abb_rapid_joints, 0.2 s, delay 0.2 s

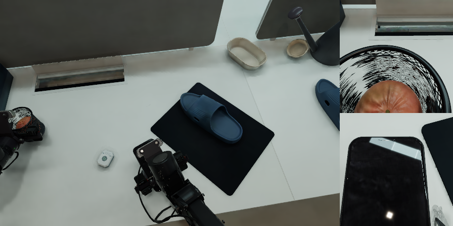R joints 28 83 42 -7 2 1, 333 -137 71, 58 28 -77, 43 -90 0, 81. L joints -2 108 53 30 -1 0, 512 295 88, 89 1 -46, 1 -100 0, 81. Camera 134 -162 759, 48 -5 -87, -10 -99 0
T_ROB_R: MoveAbsJ [27.9,82.9,41.9,-7.2,1.8,1.2], vmax, fine, tool0;
T_ROB_R: g_MoveTo 81.4;
T_ROB_L: MoveAbsJ [-1.6,107.9,53.3,29.7,-1.1,-0.5], vmax, fine, tool0;
T_ROB_L: g_MoveTo 80.6;

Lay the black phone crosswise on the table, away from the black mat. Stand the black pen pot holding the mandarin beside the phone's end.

T_ROB_R: MoveAbsJ [21.2,106.2,71.1,-19.4,-23.8,-30.8], vmax, fine, tool0;
T_ROB_R: g_MoveTo 41.1;
T_ROB_L: MoveAbsJ [-8.6,106.0,52.2,30.1,-0.4,-0.2], vmax, fine, tool0;
T_ROB_L: g_MoveTo 39.9;
